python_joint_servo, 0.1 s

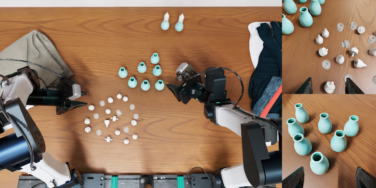R joints 8 95 33 24 -35 -20, 361 -99 91, 56 65 -51, 73 -68 -6, 59. L joints 24 106 62 -65 52 111, 285 228 108, 14 -80 -58, -98 -19 3, 38. Camera 24 30 908, 33 -1 -94, 0 -100 1
right.servo_j([0.145, 1.655, 0.579, 0.415, -0.604, -0.343])
right.gripper.move(0.059)
left.servo_j([0.415, 1.849, 1.081, -1.134, 0.909, 1.932])
left.gripper.move(0.038)

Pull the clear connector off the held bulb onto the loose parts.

right.servo_j([0.120, 1.582, 0.626, 0.307, -0.635, -0.398])
right.gripper.move(0.060)
left.servo_j([0.425, 1.895, 1.175, -1.169, 0.977, 1.937])
